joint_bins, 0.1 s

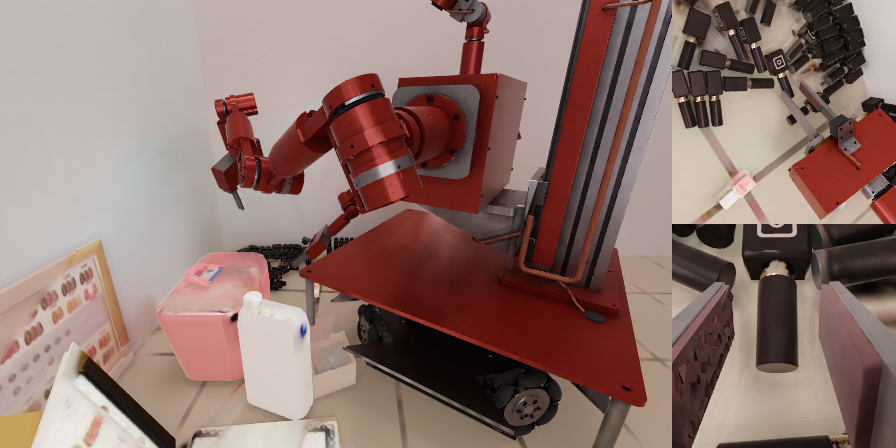R joints -25 108 73 33 -37 -15 38, 588 -96 38, 62 33 -71, 47 -88 0, 30. L joints -152 -108 116 -56 -28 88 -46, 610 80 340, 27 -43 -86, 7 -88 47, 94. Camera -204 735 611, 55 -76 -34, -81 -59 0

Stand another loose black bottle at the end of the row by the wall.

124 127 130 123 124 130 129 79 128 128 128 128 128 128 128 255
